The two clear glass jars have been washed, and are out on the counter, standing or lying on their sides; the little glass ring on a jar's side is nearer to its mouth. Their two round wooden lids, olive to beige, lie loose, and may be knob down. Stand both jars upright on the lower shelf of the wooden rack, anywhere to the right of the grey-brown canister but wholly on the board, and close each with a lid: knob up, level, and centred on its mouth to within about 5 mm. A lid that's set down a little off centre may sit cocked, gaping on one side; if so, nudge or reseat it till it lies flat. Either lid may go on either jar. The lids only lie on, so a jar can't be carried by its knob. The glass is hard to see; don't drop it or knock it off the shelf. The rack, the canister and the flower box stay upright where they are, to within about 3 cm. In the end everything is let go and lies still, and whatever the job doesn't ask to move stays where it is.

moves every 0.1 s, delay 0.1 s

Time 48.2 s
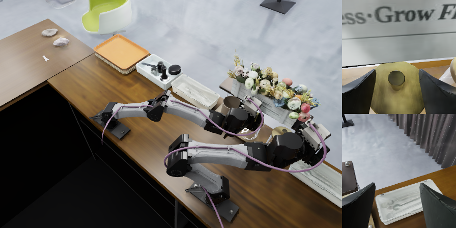C551 R628685368592496539539500408060 L596729434575507566566500425060

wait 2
L496481496500501498500
L493461492499502496500
L481467483499501498500
L470473475499501499500
L462473465
L458474457499501497500
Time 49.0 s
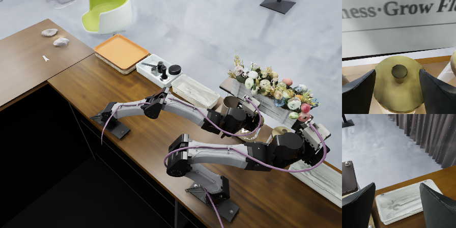C551 R628685368592496539539500408060 L592727432576509564565501424060

L464479452500501497500
L471482452500501498500
L478485463
L482486474501499498500
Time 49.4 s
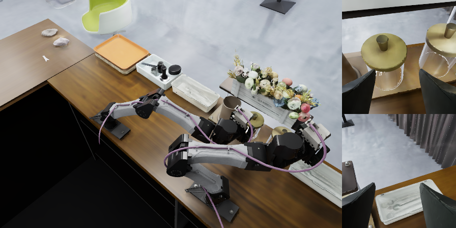C551 R628685368592496539539500408060 L584726415579508560560501420060

L487484488500498498500
L491485497500497498500
L492487500500497499500
L492486499
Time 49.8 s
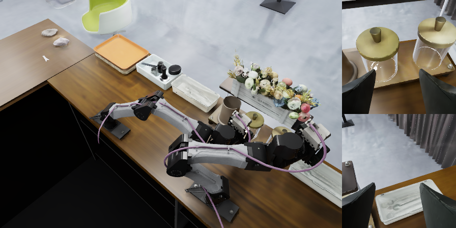C551 R628685368592496539539500408060 L582726411580507560560501420060

L493486499
L493486499
L494485498
L495485497
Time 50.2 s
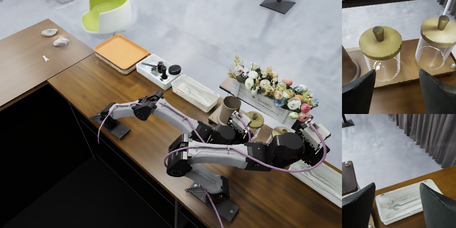C551 R628685368592496539539500408060 L581726411579508561561502421060

L496486498
L498488500
L500492501
L501498501
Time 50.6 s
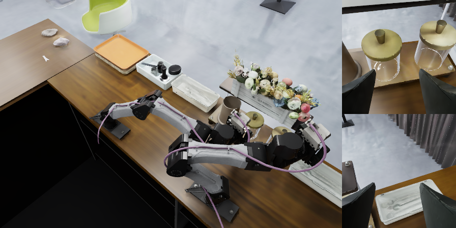C551 R628685368592496539539500408060 L580722410578507562562501421060

hold
hold
L501502500
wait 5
L501502500
L501502500
L501502500
L501503500
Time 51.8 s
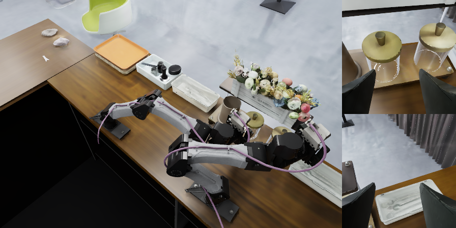C551 R628685368592496539539500408060 L580721410578507562562500421060

L501503500
L500503500
L500503500
L500503500
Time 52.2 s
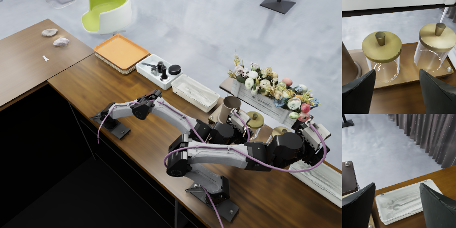C551 R628685368592496539539500408060 L580721410578506562562500421060

L500503500
L500503499
L500503500
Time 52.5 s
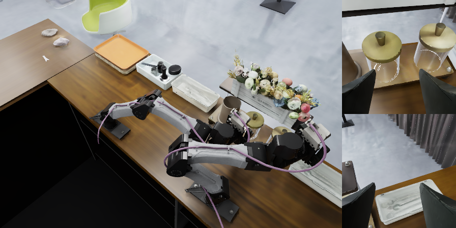C551 R628685368592496539539500408060 L580721410578506562562500421060

done
